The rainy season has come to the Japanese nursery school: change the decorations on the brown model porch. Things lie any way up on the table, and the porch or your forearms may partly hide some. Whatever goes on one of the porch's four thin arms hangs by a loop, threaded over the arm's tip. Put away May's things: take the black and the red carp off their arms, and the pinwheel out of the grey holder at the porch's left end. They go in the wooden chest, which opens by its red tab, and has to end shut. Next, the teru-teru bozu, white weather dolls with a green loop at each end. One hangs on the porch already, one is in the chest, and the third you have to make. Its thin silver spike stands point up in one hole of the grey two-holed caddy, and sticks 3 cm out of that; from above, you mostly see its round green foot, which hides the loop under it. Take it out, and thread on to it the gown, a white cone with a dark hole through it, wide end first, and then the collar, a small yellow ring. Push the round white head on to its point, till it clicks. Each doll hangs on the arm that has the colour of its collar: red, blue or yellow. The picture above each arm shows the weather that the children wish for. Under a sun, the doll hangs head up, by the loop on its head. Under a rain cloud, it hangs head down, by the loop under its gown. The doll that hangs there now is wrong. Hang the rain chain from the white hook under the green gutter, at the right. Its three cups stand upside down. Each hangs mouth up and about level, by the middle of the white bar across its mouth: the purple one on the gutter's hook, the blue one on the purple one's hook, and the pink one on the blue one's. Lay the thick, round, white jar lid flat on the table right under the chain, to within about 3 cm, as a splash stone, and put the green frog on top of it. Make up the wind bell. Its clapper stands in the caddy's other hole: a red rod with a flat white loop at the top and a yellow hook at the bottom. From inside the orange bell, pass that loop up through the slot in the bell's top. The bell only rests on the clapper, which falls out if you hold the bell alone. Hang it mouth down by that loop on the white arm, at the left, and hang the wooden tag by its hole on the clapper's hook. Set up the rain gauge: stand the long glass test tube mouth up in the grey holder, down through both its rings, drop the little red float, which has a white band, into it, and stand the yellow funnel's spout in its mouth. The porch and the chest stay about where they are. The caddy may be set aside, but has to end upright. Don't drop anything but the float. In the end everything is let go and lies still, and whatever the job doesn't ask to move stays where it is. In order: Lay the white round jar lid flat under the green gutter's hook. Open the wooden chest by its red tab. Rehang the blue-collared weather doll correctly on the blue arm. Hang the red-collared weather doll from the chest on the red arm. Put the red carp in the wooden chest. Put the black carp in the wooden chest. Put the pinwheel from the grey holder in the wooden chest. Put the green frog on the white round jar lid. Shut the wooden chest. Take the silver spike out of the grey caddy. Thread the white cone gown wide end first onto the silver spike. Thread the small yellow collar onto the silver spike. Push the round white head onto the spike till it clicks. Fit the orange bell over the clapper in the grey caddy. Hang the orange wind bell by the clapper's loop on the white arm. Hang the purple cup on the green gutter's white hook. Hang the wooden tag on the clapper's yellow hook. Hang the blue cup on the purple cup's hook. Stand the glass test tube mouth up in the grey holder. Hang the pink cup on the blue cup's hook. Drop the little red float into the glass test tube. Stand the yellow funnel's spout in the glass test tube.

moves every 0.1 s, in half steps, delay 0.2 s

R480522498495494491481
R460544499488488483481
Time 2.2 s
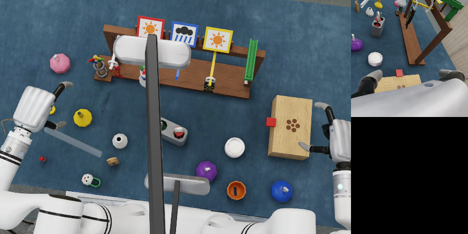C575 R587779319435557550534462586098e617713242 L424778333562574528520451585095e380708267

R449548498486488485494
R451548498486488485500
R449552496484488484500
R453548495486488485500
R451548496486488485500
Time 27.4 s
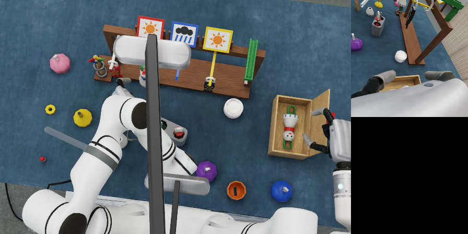C575 R587779319435557550533462586052e617713235 L473795351541550576412500548069e475721311

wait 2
L508508513
L512514521
L514514520
L512512517
L510510515
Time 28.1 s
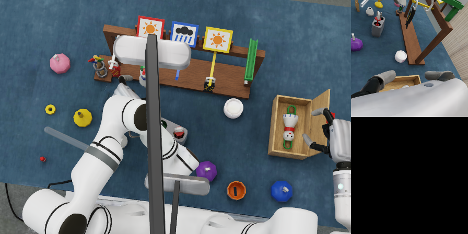C575 R587779319435557550533462586052e617713235 L474797354541550577412500547069e476721311

L507506507
L505506506502500500491
L505508507500500500491
L507508509
L507506511
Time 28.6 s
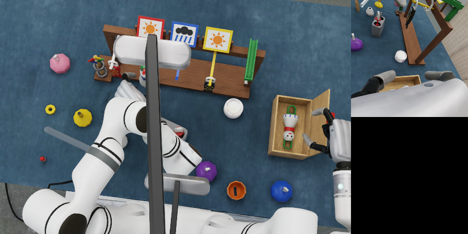C575 R587779319435557550533462586052e617713235 L476798357541549577412500547062e476722310

L505506507
L502504502
hold
L502502500500502502460
L502502500500502502460
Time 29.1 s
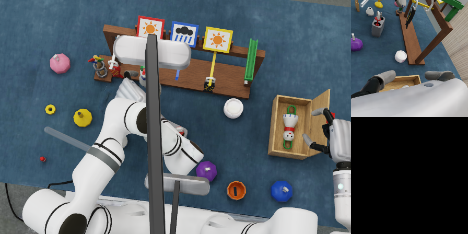C575 R587779319435557550533462586052e617713235 L477799358541549577412500547062e476723310

L502502500500500500460
L500502500500500500460
L500500500500500500460
hold
hold
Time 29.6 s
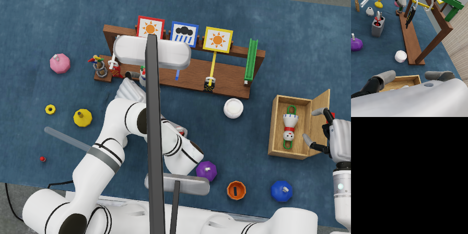C575 R587779319435557550533462586052e617713235 L477799358541549577412499547045e477723310

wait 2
L500490496
L497478494
L492478469
L487486443
L483490442485500492490
L479482456474502483490
L474472471471498477490
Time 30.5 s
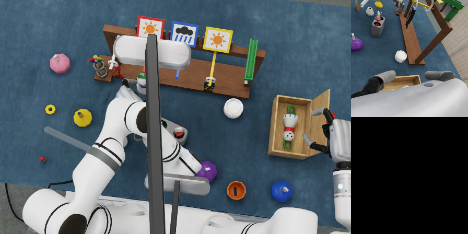C575 R587779319435557550533462586052e617713235 L475796348542552574412504548045e473718311

L474476471469498477490
L475474475471498477490
L475476475471498475490
L477476478471496475490
L479476478473496475490
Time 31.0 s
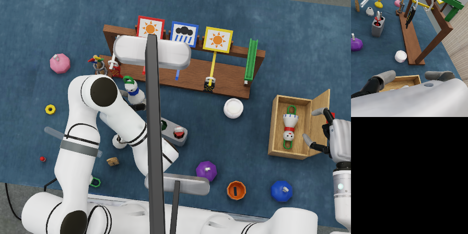C575 R587779319435557550533462586052e617713235 L469790341554561559416534542045e452702317

L482476480475494473490
L482478482473494473490
L488480487476492470490
L493482491480488468490
L497486490478490468490
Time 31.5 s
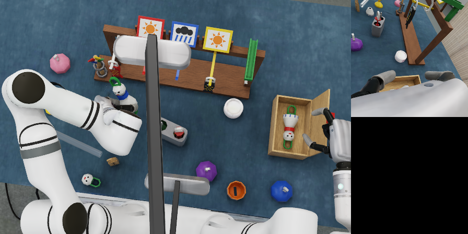C575 R587779319435557550533462586052e617713235 L465785335567560544426561528045e424689312

L495486494478488468490
L500486500482484468490
L504490502484484468490
L508492501484484468490
L506492501484484468490
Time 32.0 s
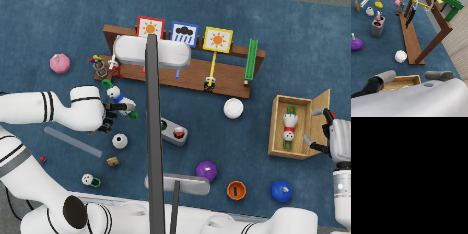C575 R587779319435557550533462586052e617713235 L465783332579547539445583510045e405687300

L508492503484484468490
L511494507486480467490
L515496506486480467490
L515498506486482467490
L517498508486482467490
